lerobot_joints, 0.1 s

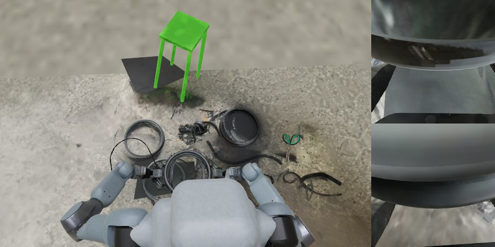R joints -75 62 8 81 -11 14 -58, 233 -55 67, 3 80 -60, 100 -4 -1, 101. L joints 58 -41 17 -73 -9 -25 50, 245 146 68, -4 -80 -60, -100 6 0, 101. Camera 55 38 1460, 35 0 -94, -4 -100 -2
{"right_j1.pos": -74.7, "right_j2.pos": 61.6, "right_j3.pos": 7.7, "right_j4.pos": 80.6, "right_j5.pos": -10.7, "right_j6.pos": 14.4, "right_j7.pos": -57.6, "right_grip.pos": 100, "left_j1.pos": 58.5, "left_j2.pos": -41.2, "left_j3.pos": 17.5, "left_j4.pos": -73.0, "left_j5.pos": -8.8, "left_j6.pos": -24.7, "left_j7.pos": 50.2, "left_grip.pos": 100}

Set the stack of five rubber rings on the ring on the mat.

{"right_j1.pos": -71.3, "right_j2.pos": 65.5, "right_j3.pos": 4.6, "right_j4.pos": 80.3, "right_j5.pos": -12.2, "right_j6.pos": 14.0, "right_j7.pos": -58.7, "right_grip.pos": 100, "left_j1.pos": 61.4, "left_j2.pos": -39.1, "left_j3.pos": 15.8, "left_j4.pos": -73.2, "left_j5.pos": -12.2, "left_j6.pos": -28.8, "left_j7.pos": 49.1, "left_grip.pos": 100}
